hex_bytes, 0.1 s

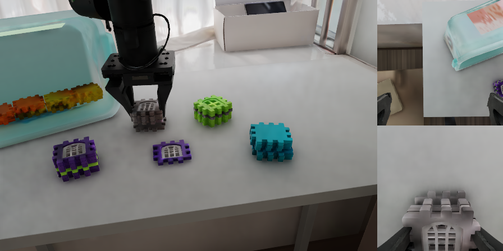R -78 221 432, 1 100 8, 100 -1 -3, 46. L -391 -62 338, -7 88 46, 99 1 13, 90. Camera 251, -2 51 86, 100 4 0

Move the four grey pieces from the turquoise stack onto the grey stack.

7FE80480E8008008009A4800800800800800800000
